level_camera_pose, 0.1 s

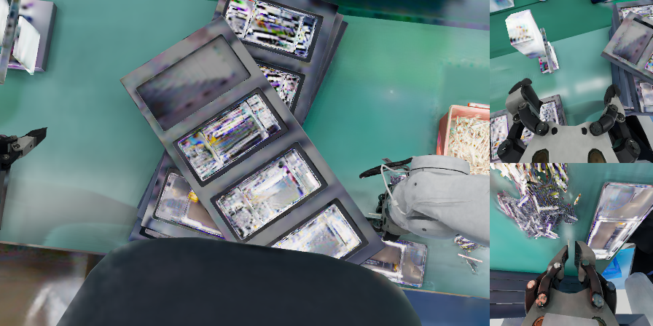R 236 1030 86, -6 100 -2, -13 -3 -99, 11. L -344 821 216, 28 60 75, 93 2 -36, 120. Camera 1056, 0 99 17, 100 0 0
R559758271494600498487497401011 L414705304528560575593502464120

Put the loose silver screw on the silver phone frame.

R558758273494600497488497401010
